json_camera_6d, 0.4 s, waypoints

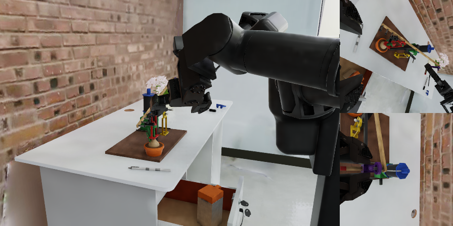R 27 -90 1178, -68 61 42, 34 -24 91, 18. L 18 2 791, -13 38 92, 99 -5 16, 82. Camera 423, 0 -96 -27
{"right": {"position": [0.027, -0.090, 1.178], "rotation": [-0.655, -0.755, 0.042, 0.339, -0.244, 0.908], "gripper": 0.018}, "left": {"position": [0.018, 0.002, 0.791], "rotation": [-0.108, -0.923, 0.369, 0.985, -0.051, 0.162], "gripper": 0.082}}

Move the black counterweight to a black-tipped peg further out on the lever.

{"right": {"position": [0.027, -0.094, 1.176], "rotation": [-0.654, -0.755, 0.041, 0.339, -0.244, 0.908], "gripper": 0.000}, "left": {"position": [0.018, 0.002, 0.791], "rotation": [-0.108, -0.923, 0.369, 0.985, -0.051, 0.162], "gripper": 0.082}}
